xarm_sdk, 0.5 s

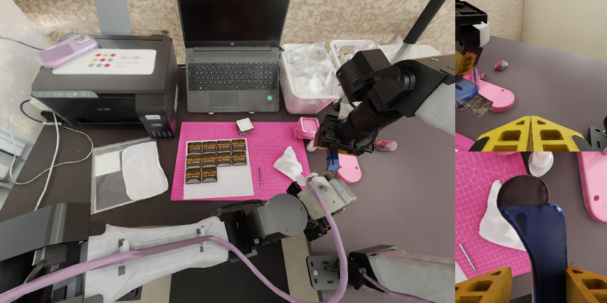R 280 -274 164, 16 -6 -99, -33 -95 1, 36. L 143 -233 188, 29 -95 -12, -94 -31 14, 0. Camera 56 0 562, 48 -3 -88, -3 -100 2
right.set_servo_cartesian([279.8, -274.2, 164.5, 179.5, -9.7, -19.0])
right.set_gripper_position(325)
left.set_servo_cartesian([142.7, -232.6, 188.2, 130.3, -79.4, -22.8])
left.set_gripper_position(0)

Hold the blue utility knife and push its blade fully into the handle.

right.set_servo_cartesian([279.8, -274.0, 164.5, 179.6, -9.7, -19.0])
right.set_gripper_position(0)
left.set_servo_cartesian([165.7, -245.0, 187.1, 128.9, -79.0, -23.2])
